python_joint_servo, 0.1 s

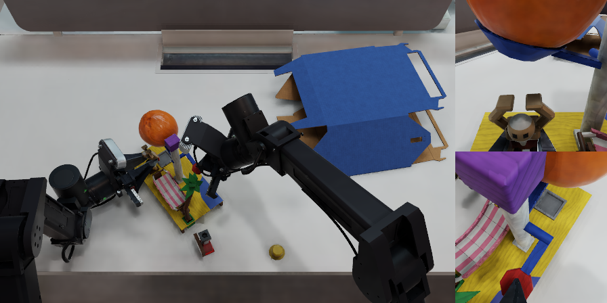R joints 34 129 113 -38 -24 -32, 437 72 115, 19 64 -75, 96 -29 0, 0. L joints 3 131 54 75 56 2, 481 190 69, 61 -79 -5, -79 -61 2, 21. Camera -3 10 867, 53 1 -85, 1 -100 -1
right.servo_j([0.591, 2.254, 1.970, -0.667, -0.420, -0.561])
right.gripper.move(0.000)
left.servo_j([0.055, 2.293, 0.950, 1.310, 0.985, 0.042])
left.gripper.move(0.021)

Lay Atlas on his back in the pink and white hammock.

right.servo_j([0.592, 2.260, 1.977, -0.679, -0.406, -0.562])
left.servo_j([0.130, 2.199, 0.829, 1.324, 1.049, 0.086])
left.gripper.move(0.000)
